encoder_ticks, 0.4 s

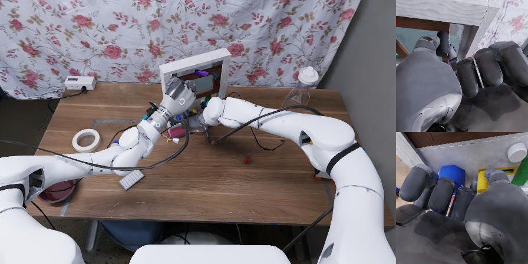R joints 30 -24 -104 -81 -141 30 -23, 697 23 149, 95 18 -25, 31 -64 70, 14, tips -35 -155 230, -33 -177 231, -13 -144 135, 8 -147 132, 29 -154 129. L joints -19 55 109 -111 89 47 -1, 664 65 326, 96 16 -23, 28 -64 72, 16, tips -56 152 223, -58 179 224, -25 147 126, -5 153 128, 13 161 121. Camera -9 17 968, 59 -1 -81, 1 -100 2
2385,1771,869,1129,447,2392,1785,14,-35,-155,230,-33,-177,231,-13,-144,135,8,-147,132,29,-154,129,1835,2674,3292,785,3056,2579,2031,16,-56,152,223,-58,179,224,-25,147,126,-5,153,128,13,161,121

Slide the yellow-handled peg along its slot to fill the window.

2386,1761,865,1136,442,2380,1779,0,-35,-155,230,-33,-177,231,-13,-144,134,8,-147,132,29,-154,129,1837,2673,3295,789,3050,2572,2034,0,-56,152,223,-57,178,224,-25,147,126,-5,153,128,13,161,121
